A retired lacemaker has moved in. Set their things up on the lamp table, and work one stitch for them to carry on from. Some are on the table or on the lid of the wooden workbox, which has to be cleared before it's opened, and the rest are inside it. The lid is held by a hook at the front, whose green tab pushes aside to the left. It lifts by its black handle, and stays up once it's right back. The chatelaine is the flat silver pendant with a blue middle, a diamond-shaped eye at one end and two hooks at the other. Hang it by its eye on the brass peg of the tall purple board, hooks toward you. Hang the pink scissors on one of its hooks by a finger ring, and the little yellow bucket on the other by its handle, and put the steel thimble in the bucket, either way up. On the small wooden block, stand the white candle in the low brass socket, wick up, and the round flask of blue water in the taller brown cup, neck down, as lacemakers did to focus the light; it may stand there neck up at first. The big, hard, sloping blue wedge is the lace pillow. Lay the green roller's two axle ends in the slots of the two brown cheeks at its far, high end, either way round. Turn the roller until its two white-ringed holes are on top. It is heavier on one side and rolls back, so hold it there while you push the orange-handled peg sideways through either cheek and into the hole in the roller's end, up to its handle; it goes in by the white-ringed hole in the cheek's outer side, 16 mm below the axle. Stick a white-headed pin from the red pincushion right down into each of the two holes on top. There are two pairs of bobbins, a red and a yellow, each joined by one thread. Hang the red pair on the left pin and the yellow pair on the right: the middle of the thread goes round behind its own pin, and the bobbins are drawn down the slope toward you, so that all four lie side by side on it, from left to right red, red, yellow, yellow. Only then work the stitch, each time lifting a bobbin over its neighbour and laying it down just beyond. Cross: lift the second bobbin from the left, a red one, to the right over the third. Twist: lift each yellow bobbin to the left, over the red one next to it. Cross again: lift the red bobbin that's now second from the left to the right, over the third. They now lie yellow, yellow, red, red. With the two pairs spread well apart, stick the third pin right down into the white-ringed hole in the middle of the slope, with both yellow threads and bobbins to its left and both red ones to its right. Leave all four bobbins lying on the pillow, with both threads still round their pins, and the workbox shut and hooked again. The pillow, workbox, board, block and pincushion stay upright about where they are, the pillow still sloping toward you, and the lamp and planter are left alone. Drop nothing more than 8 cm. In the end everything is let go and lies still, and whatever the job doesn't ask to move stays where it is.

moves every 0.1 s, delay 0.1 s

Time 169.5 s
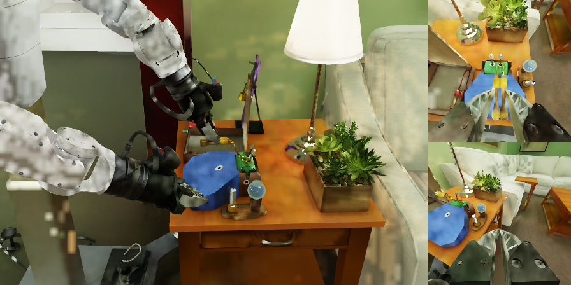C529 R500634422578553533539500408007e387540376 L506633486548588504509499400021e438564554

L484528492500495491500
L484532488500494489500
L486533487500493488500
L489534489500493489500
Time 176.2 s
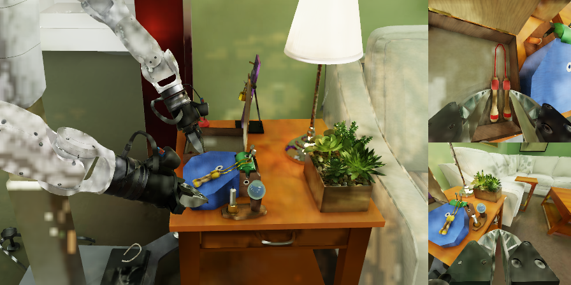C529 R500634422578553533539500408007e387540376 L496666528545585471496469405036e413562596

L499503494502500500493
L500502496506501500495
L500502497510501501500
L499502500508501501500
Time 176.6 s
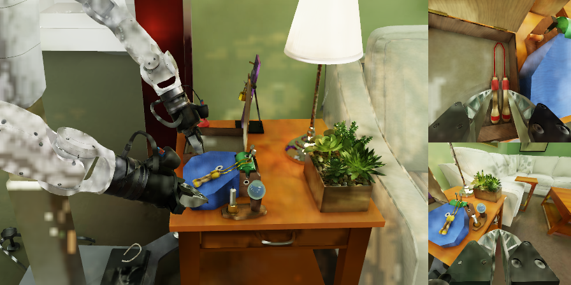C529 R500634422578553533539500408007e387540376 L496667527545587477496476403027e415563594

L498502504505500501500
L498503509
L498503511
L498502513502500500500
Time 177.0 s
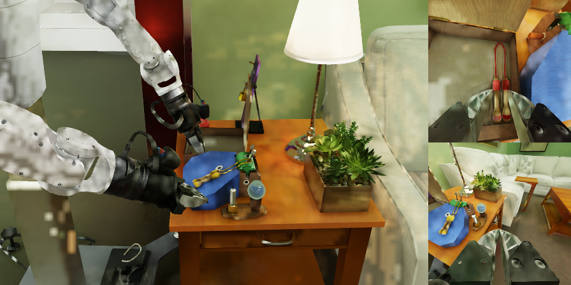C529 R500634422578553533539500408007e387540376 L497667528544588481496481402027e416563592

L498502513504500500500e495501502
L497498505508500501500e500505495
L497494498512500501500
L499493490509501500505
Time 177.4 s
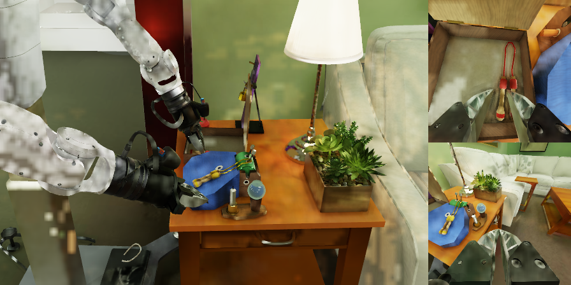C529 R500634422578553533539500408007e387540376 L496667534544590491497491400027e416564592

L501495491507501499505
L500499496504501500500
L499499495
hold
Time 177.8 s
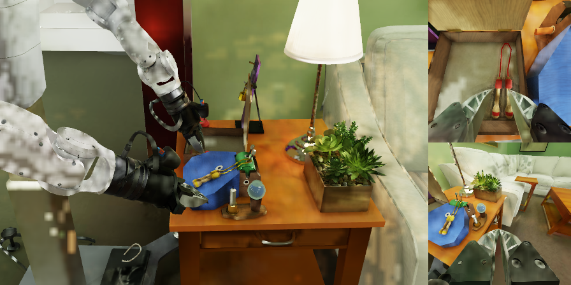C529 R500634422578553533539500408007e387540376 L496666531544590498496500400031e418565589

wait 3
L499501497
L499501496
L499503493
L499504493
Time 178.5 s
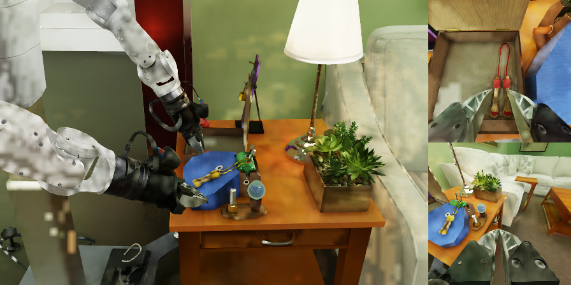C529 R500634422578553533539500408007e387540376 L496666530543590498496500400031e418566588

L499507495
L499509498
L498508500500500500485
L496507500500500501485
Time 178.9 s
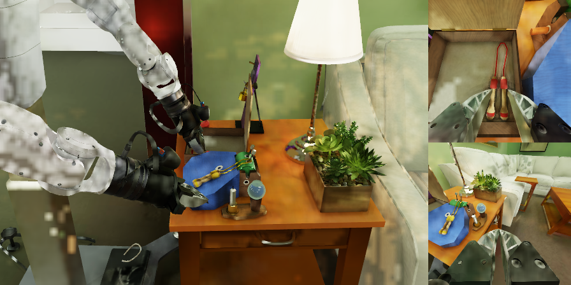C529 R500634422578553533539500408007e387540376 L497667529545589498496500400029e419566587

L494507499500500501490
L493507499
L493507498
L493507498
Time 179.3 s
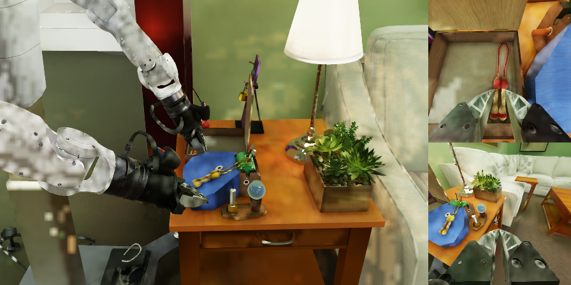C529 R500634422578553533539500408007e387540376 L497667529545589498496500400018e419567587

L493507498
L492507498
L492507498
L492507498
L492507498
L492507498
L492507498
L492507498
L494504499
L496502499
L498500499
L500497500
L500496500500501501513
L501495500500500500514
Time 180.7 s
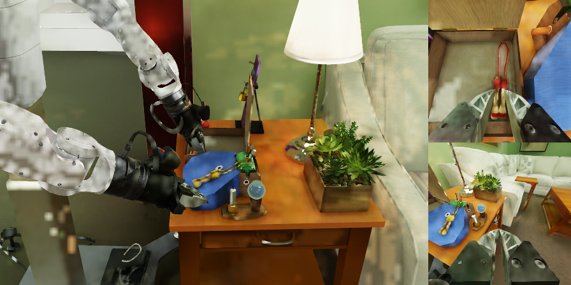C529 R500634422578553533539500408007e387540376 L497666529544590498495500400020e419566587

L502496500500500500509
L501498500
hold
hold
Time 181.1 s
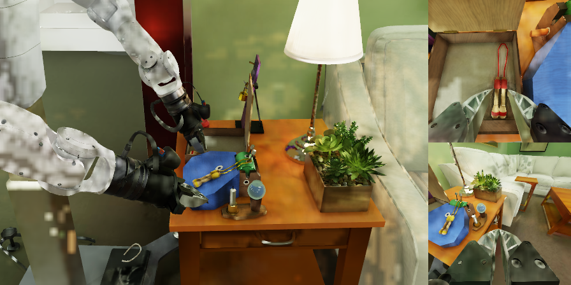C529 R500634422578553533539500408007e387540376 L497665529544590498495500400031e419566587

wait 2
L500501500499503500500
L499502500499506500500
L498505502501504500500
L498507501501502500500
L499508499
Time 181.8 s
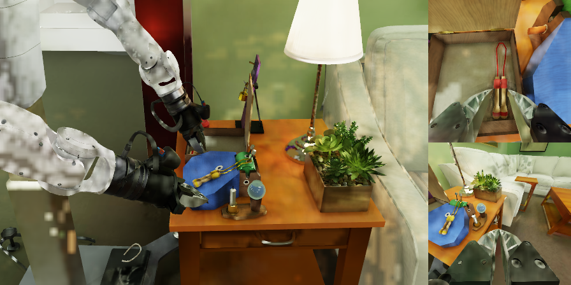C529 R500634422578553533539500408007e387540376 L497666529543590495490500401031e419565588

L499507499
L499505499500501500485
L499503499500501500485
L499502500500500500491
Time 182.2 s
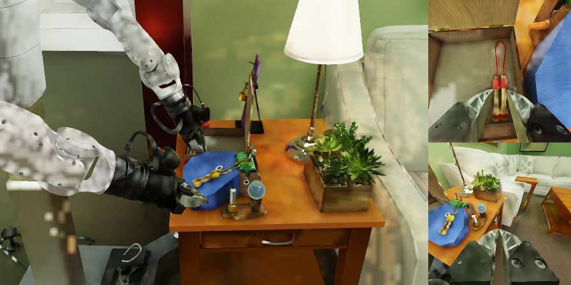C529 R500634422578553533539500408007e387540376 L497668529544590495489500401023e419565588

L499501500500500500495
L499501500500500500495
L499501500500500500495
L499501500500500500505
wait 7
L499492500
L499482500
L506461499
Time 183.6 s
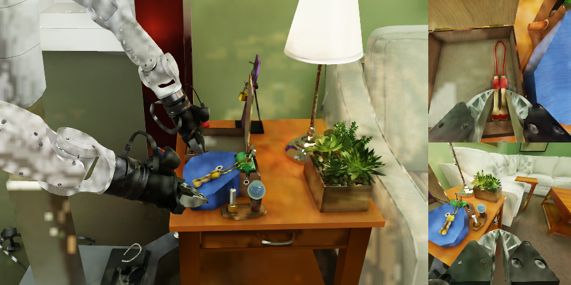C529 R500634422578553533539500408007e387540376 L496667529543590495489500401021e419565588

L515445497
L524434494
L526431494
L528430488500498498500e513493494
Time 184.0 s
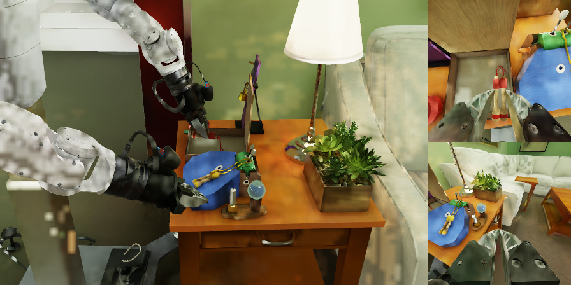C529 R500634422578553533539500408007e387540376 L500647528542591495489500401021e422560591

L528432483500497498500e518496486
L527441463498494498500
L528448455499491498500
L528462444498491498500
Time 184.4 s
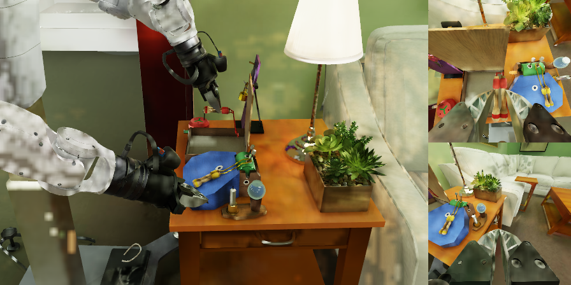C529 R500634422578553533539500408007e387540376 L509624520543590499496501400021e430557583

L532472444499492498500
L530485452499495500500e531481450
L527493460e524478459
L523496479
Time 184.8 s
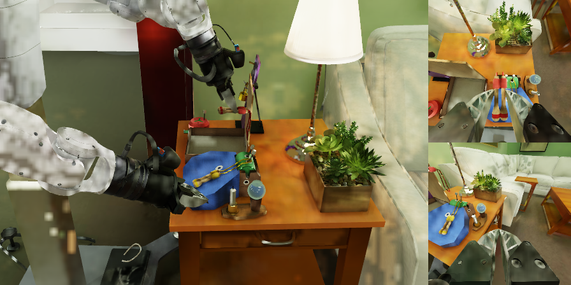C529 R500634422578553533539500408007e387540376 L520615499543590501505499400021e443554563

L514497486
L507498495
L503498497e503493498
L502498499e503494500
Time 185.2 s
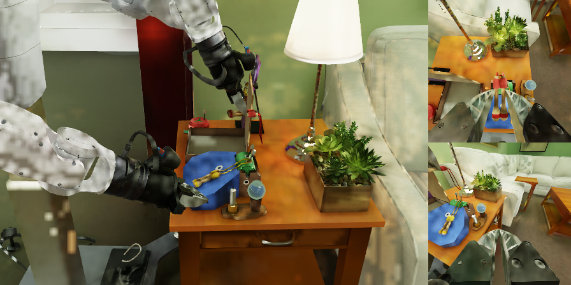C529 R500634422578553533539500408007e387540376 L525615494543590502506499400021e446551556

L502497501
L502498502
L501498501
L501498500
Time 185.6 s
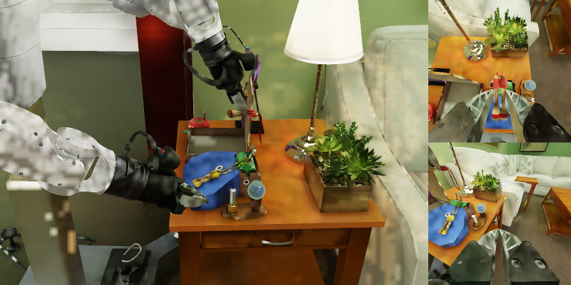C529 R500634422578553533539500408007e387540376 L525615494543590502506500400021e447550556

hold
hold
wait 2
L500508500500499500500
L500516501
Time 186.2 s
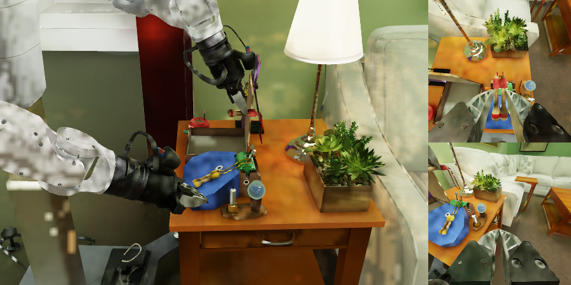C529 R500634422578553533539500408007e387540376 L526615494544590502506499400021e447550556

L498526501
L496529500
L487523499
L479516498
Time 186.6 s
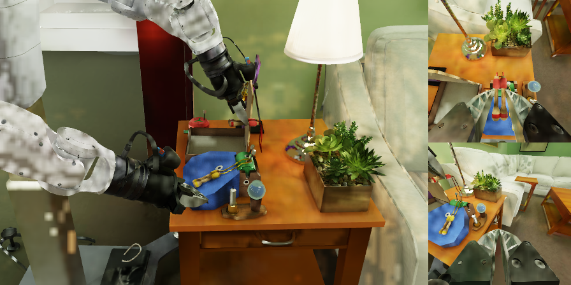C529 R500634422578553533539500408007e387540376 L525623494544590502507499400021e445552556

L475511498e497502511
L474509499e497500512
L476508500
L475509499
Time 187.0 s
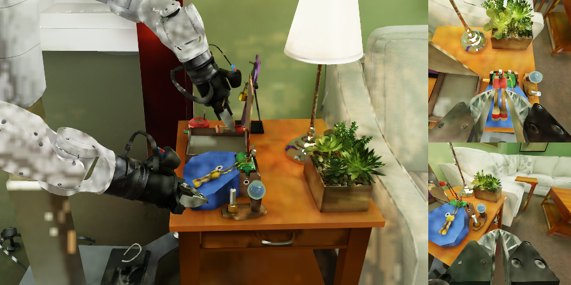C529 R500634422578553533539500408007e387540376 L516627494544590502507499400021e444554560

L475514500501501499500
L476516500501502498500
L477520501501503497500e494504513
L478522503501504496500e494503514
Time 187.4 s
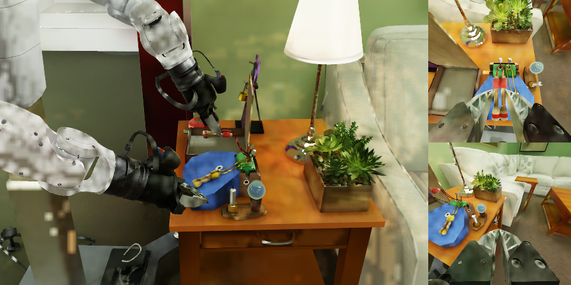C529 R500634422578553533539500408007e387540376 L507631493546589502506499400021e441557564

L482524506501506492500
L483527506501506490500
L482533508503507490500
L484534508503509489500
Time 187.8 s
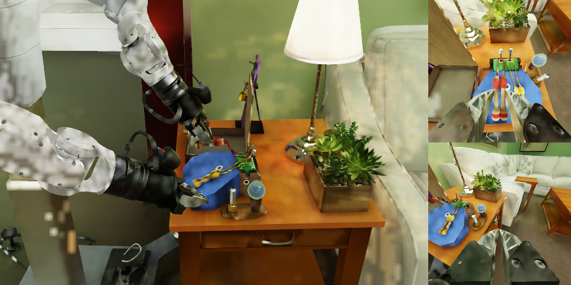C529 R500634422578553533539500408007e387540376 L503639495558581500499500400021e437560569

L488535511503509489500
L491535512504508490500
L495529508503505493500
L497525505502502497500
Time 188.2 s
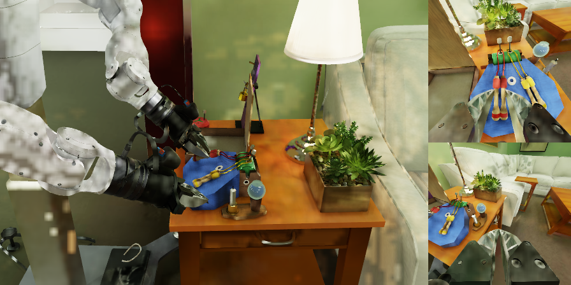C529 R500634422578553533539500408007e387540376 L500651499570571495488505401021e432564572

L498515501
L497509500
L498504499
L498502498
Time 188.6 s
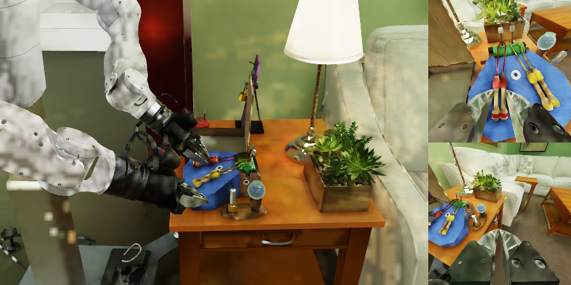C529 R500634422578553533539500408007e387540376 L500656500572570496487507401021e431566571

L498502498
L498502498
hold
hold
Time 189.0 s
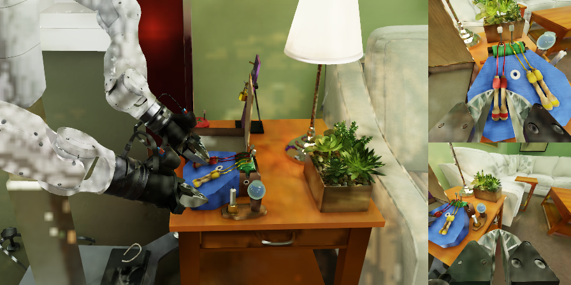C529 R500634422578553533539500408007e387540376 L500656500572569495487507401021e431566571

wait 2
L499501500500500501514
L499501500500500501511
L499501500500500500507
hold
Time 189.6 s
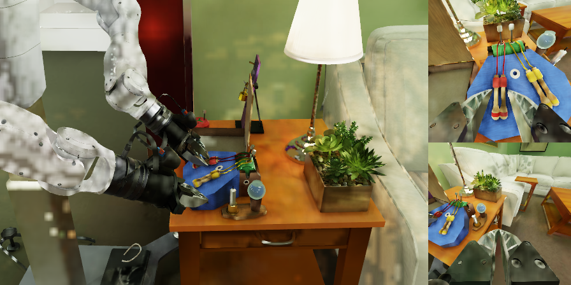C529 R500634422578553533539500408007e387540376 L500656500571570495487507401032e431566571

hold
hold
L498493500
L496486500
L492477500499501494506
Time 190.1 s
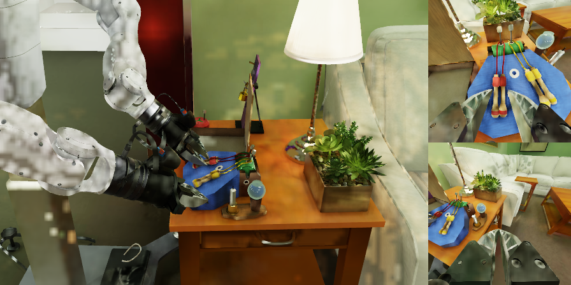C529 R500634422578553533539500408007e387540376 L499655499571570495487507401032e431566572

L490471500498501489506
L487481500498501491506
L489489500499501494500
L494496502
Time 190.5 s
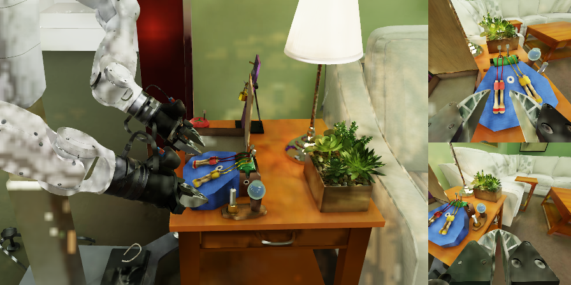C529 R500634422578553533539500408007e387540376 L496645499580560493487506401039e429566575

L498500501e495503503
L500500502e496503502
L500500502
L500500502
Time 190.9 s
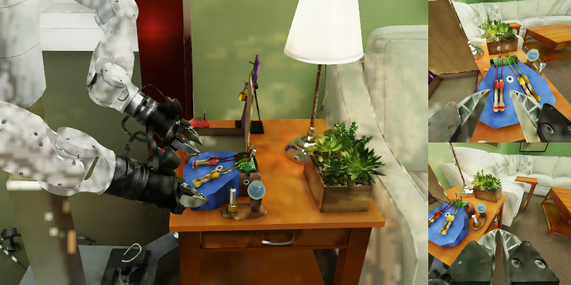C529 R500634422578553533539500408007e387540376 L495645499580559493487506401040e428567575

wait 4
L502502493499496503495
L503504486497493506495
L505506466493486512486
L507510457492480518488
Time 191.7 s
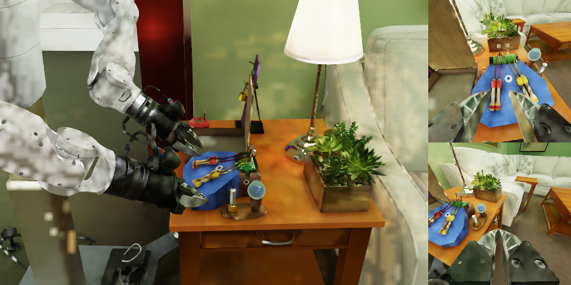C529 R500634422578553533539500408007e387540376 L495647496576565498495503400033e429568570

L509506453491481516486
L510505463493483513491e500509446
L506505476496488509493e498506463
L502505484497492507500
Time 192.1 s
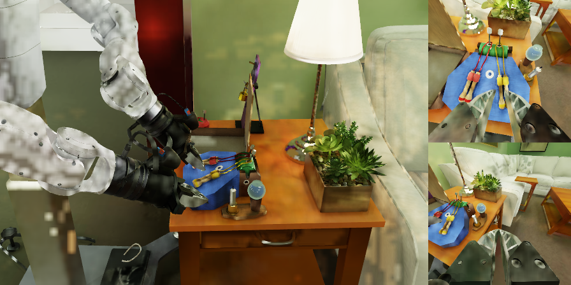C529 R500634422578553533539500408007e387540376 L498650480560579507519494402017e432573550

L501503494498496503500
L501500498
hold
hold
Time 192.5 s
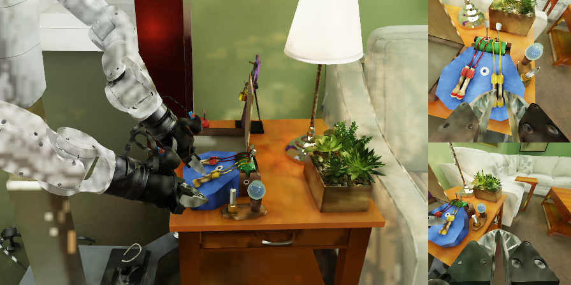C529 R500634422578553533539500408007e387540376 L498651477557582508525493403015e431573544

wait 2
L503505500
L506511500500499500500
L507514501
L507514500
L505510501
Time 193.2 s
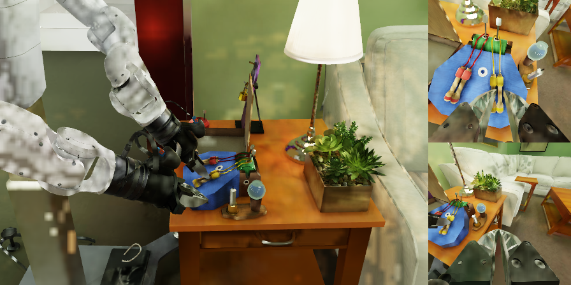C529 R500634422578553533539500408007e387540376 L501655477557582508526492404015e431573543

L502506500
L500502499500500500491
L499501498500500500491
hold
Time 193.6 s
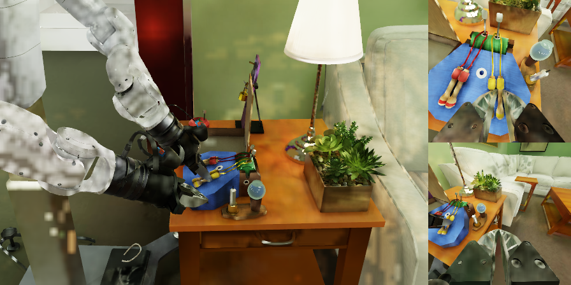C529 R500634422578553533539500408007e387540376 L502657478557582509526492404008e431573542

hold
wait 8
L499495496499498500500
L500490492498496500500
L507491482497491500500
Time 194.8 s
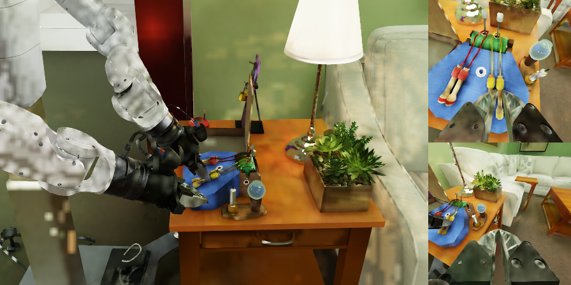C529 R500634422578553533539500408007e387540376 L501656477556582509528492404007e431573540

L514494475496487499500
L511499483497492499500
L507504497499497500500
L505504505500498500507
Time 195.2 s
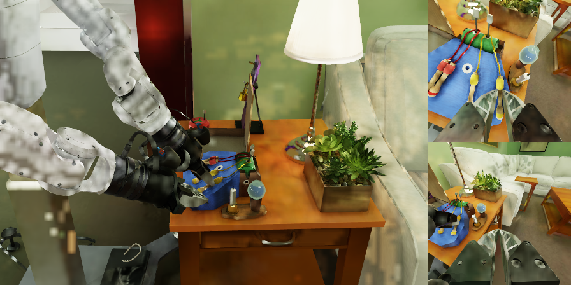C529 R500634422578553533539500408007e387540376 L504655469556582512538487408007e430572529

L502500501500499500507
L501499501500500500505
L501499501
L501499501
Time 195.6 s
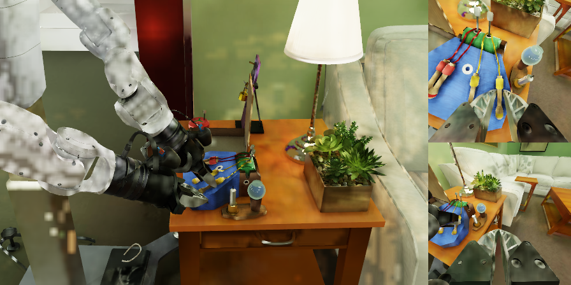C529 R500634422578553533539500408007e387540376 L505656469556582512539487409013e430571529

L502499502
L501499502
L501499502
hold
hold
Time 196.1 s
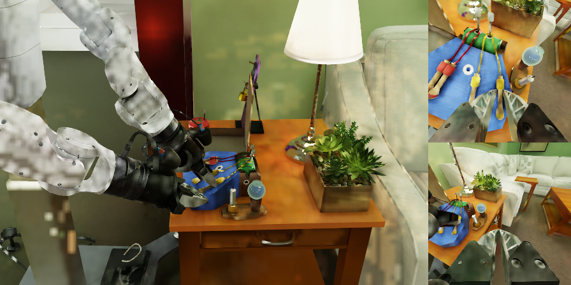C529 R500634422578553533539500408007e387540376 L505656470555582512539487409013e430572530

hold
L498491500
L494484500
L492483509502506500500
L491487521504513500500
L490496542508522500500
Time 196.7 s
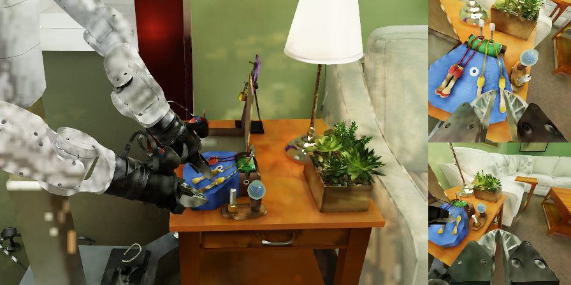C529 R500634422578553533539500408007e387540376 L502650473556582511534490406013e431571537

L487502552510528500500
L487504551509526501500
L489502541508522501500
L493500527505515500500e493492535
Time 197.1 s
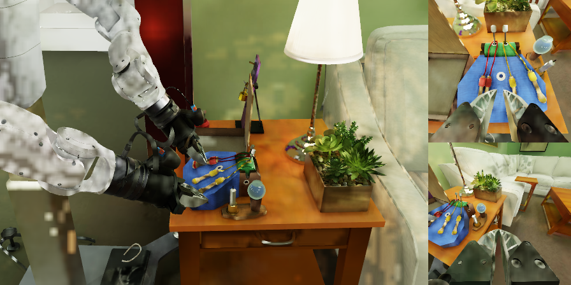C529 R500634422578553533539500408007e387540376 L498651492557582502499502400013e432570562

L495501517503509500500e493496522
L495502506501504500500
L498501502
L498501499
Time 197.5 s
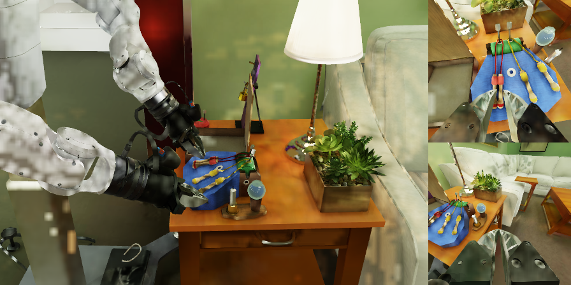C529 R500634422578553533539500408007e387540376 L497651498557582498488507401013e430567571

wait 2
L502506500
L505511500
L506514500
L507515499
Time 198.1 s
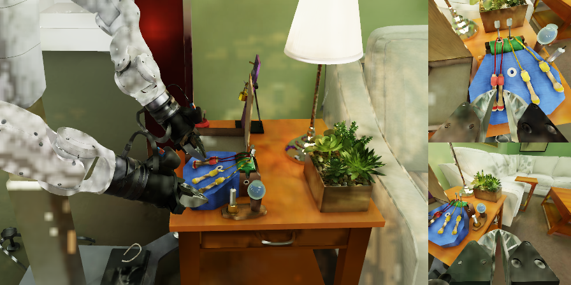C529 R500634422578553533539500408007e387540376 L498653498557582498487507401013e430568570

L505510499
L502506500
L501502499500499500493
L500501499500499500493
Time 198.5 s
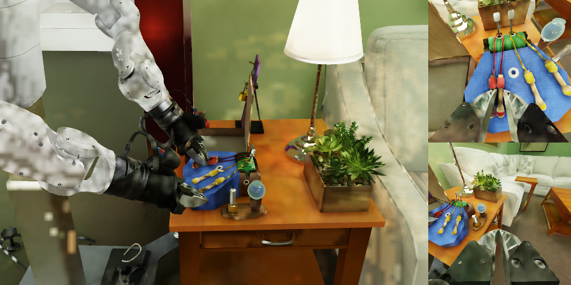C529 R500634422578553533539500408007e387540376 L500657498557582499488507401011e430568569

hold
hold
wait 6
L498493499
L495486499
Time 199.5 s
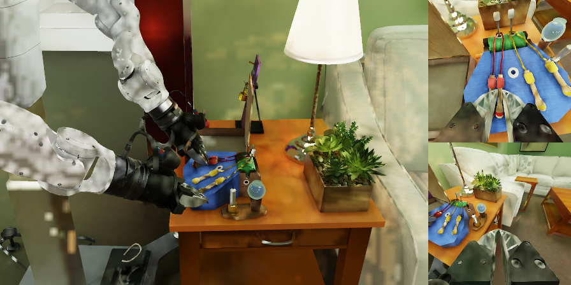C529 R500634422578553533539500408007e387540376 L499657498557582499489507401007e430569568

L499485488497494500500
L504488478495487500500
L507492463492482499500
L508496460492479499500
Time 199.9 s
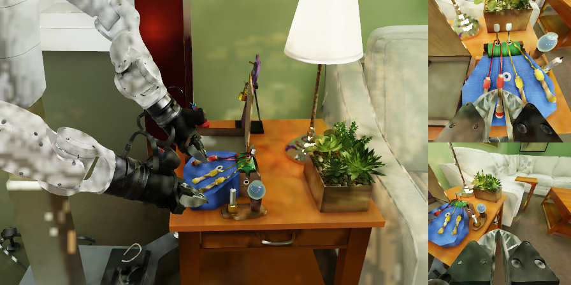C529 R500634422578553533539500408007e387540376 L500652492558582502502502400007e431570562

L508499461492479500500
L508500465493480500500
L508508481496488500500
L508514491499495500500
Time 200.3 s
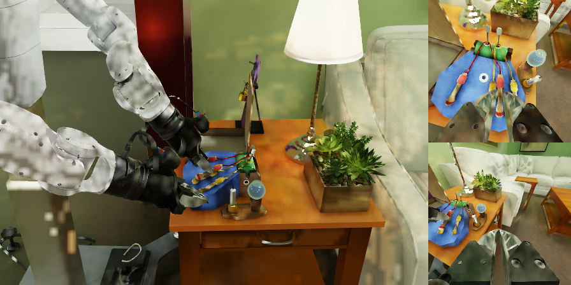C529 R500634422578553533539500408007e387540376 L503651477557582509529491405007e431573542

L506513502
L503507500
L502503501500500500507
L501501500500500500507
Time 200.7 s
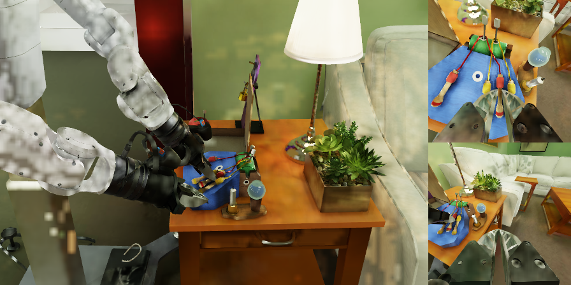C529 R500634422578553533539500408007e387540376 L505655476556582511532491406008e430573537

L501500500500500500505
hold
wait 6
L497491500
L494483500
